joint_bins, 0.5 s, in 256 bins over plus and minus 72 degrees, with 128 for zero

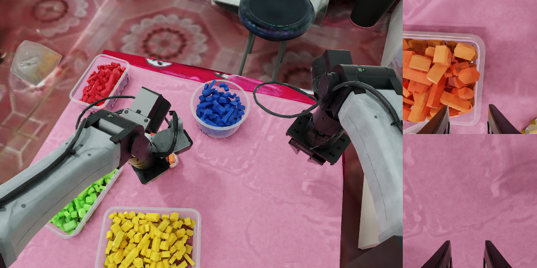R joints 3 108 97 -77 2 37, 361 -220 146, 2 -4 -100, -57 -82 2, 28. L joints -20 98 69 -50 0 32, 328 109 85, 19 -6 -98, -78 -62 -11, 32. Camera 104 -23 702, 45 4 -89, 10 -100 0

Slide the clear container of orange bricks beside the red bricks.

128 129 129 128 128 128 73 128 128 128 128 128 128 86
